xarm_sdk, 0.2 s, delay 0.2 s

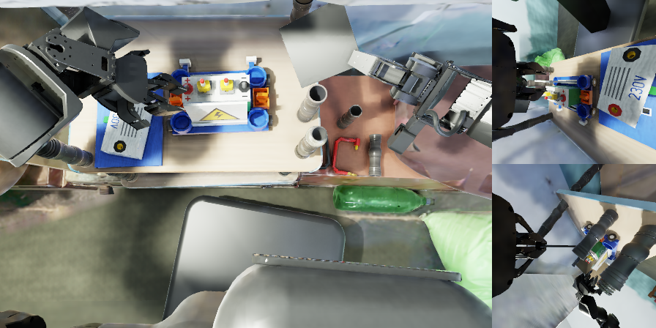R 465 -142 176, 42 90 -8, -55 33 77, 5. L 369 195 175, 6 -62 -79, 100 9 0, 30. Camera 168 55 730, 16 1 -99, 5 -100 0
right.set_servo_cartesian([464.6, -141.6, 176.3, 96.2, 39.2, 158.9])
right.set_gripper_position(39)
left.set_servo_cartesian([369.1, 194.5, 175.3, 179.7, 38.3, 95.1])
left.set_gripper_position(247)

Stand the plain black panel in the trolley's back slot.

right.set_servo_cartesian([478.6, -118.2, 217.3, 101.1, 54.1, 171.6])
right.set_gripper_position(0)
left.set_servo_cartesian([369.1, 194.4, 175.3, 179.6, 38.3, 95.1])
left.set_gripper_position(252)
